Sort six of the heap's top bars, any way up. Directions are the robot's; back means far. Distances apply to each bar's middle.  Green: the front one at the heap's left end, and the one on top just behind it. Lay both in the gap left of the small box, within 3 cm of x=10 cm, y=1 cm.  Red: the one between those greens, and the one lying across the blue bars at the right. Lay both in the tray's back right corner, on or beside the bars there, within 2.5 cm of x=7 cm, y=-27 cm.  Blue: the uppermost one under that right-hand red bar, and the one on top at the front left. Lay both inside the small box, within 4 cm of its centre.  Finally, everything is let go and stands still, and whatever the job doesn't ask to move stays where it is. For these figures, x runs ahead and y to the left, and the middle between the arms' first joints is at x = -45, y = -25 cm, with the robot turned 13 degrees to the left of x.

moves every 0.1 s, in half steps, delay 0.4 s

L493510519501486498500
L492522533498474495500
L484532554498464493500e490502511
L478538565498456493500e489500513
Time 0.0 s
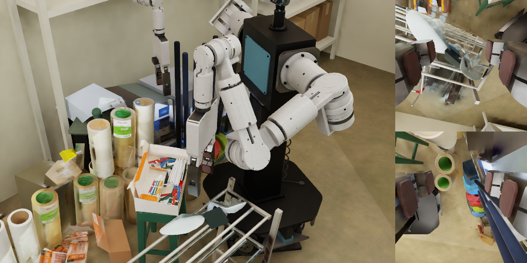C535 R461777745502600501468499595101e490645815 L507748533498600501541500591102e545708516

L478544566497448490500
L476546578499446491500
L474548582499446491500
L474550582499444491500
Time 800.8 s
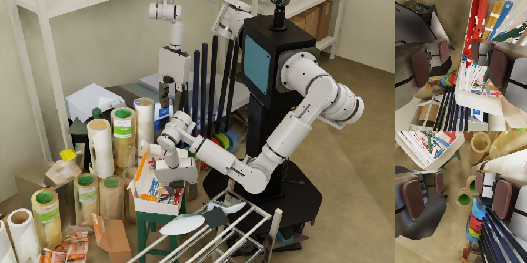C535 R472779697491599490429500570070e469655786 L489827608511589544401510503054e553757546

hold
hold
hold
hold
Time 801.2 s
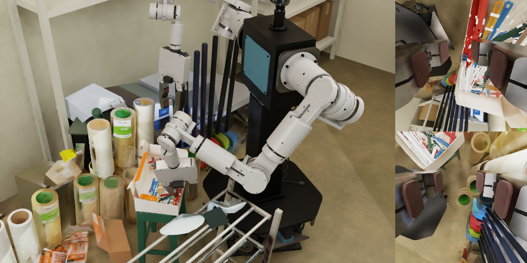C535 R472779697491599490429500570071e469655786 L489827608511589544401510503054e553757546

hold
hold
hold
hold
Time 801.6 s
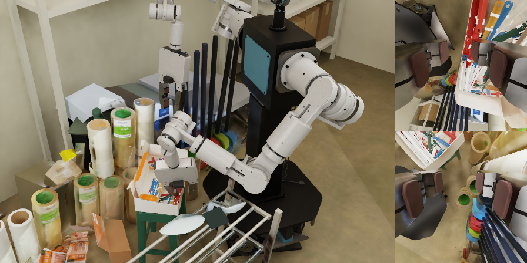C535 R472779697491599490429500570070e469655786 L489827608511589544401510503054e553757546

hold
hold
hold
L501502498489506500500
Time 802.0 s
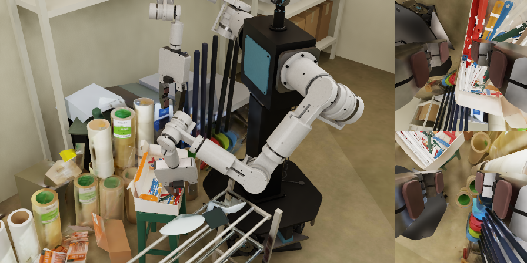C535 R472779697491599490429500570070e469655786 L489827608511589544401510503054e553757546

L503504499477512498500
L499502502473514499500
L497504501472512500500
L499502502484508503500
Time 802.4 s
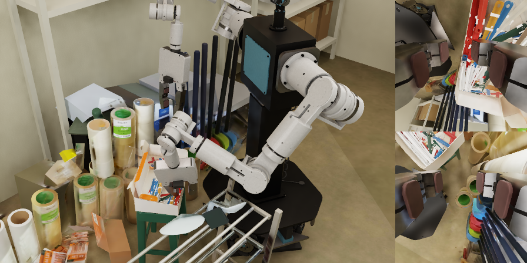C535 R472779697491599490429500570071e469655786 L489827608511590543401510504054e552756547

hold
hold
hold
hold
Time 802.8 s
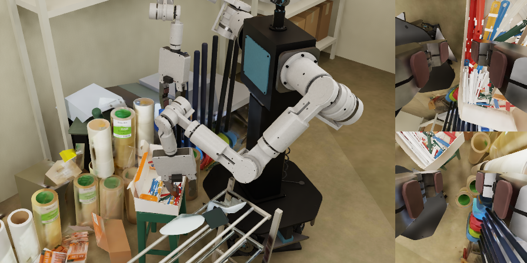C535 R472779697491599490429500570070e469655786 L489828609514596525401512510054e546751553

hold
L498502499
L498504499
L500504500
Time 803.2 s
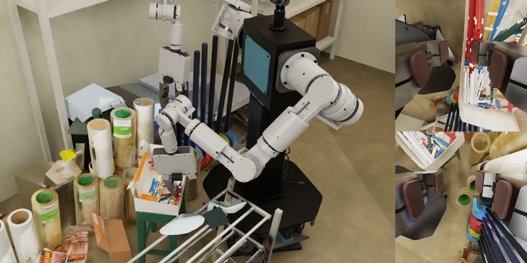C535 R472779697491599490429500570070e469655786 L490828609514596524401512511054e545751553

hold
L501502498e497490486
L501504498e495488483
L499504496
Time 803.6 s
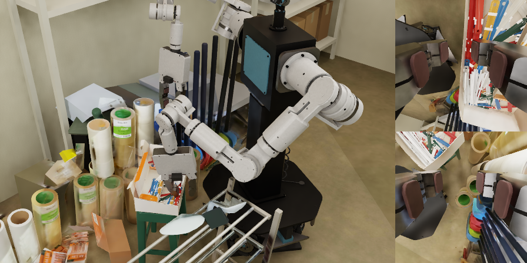C535 R472779697491599490429500570071e469655786 L489828608514596524401512511054e545751553

L500504500
L500504500
hold
L500504500
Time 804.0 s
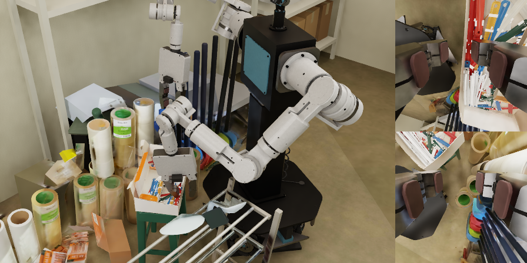C535 R472779697491599490429500570070e469655786 L490829608514596524401512511054e545750551

L498504499e495490490
Le496490488
L500500500
L500500500
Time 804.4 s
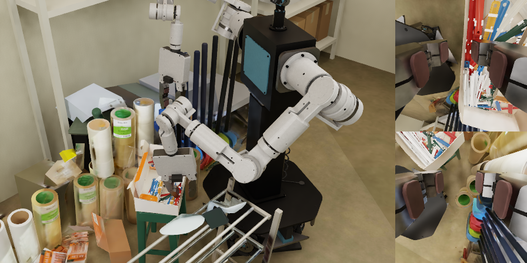C535 R472779697491599490429500570070e469655786 L489830608514596524401511511054e545750551

L501498498
hold
hold
hold
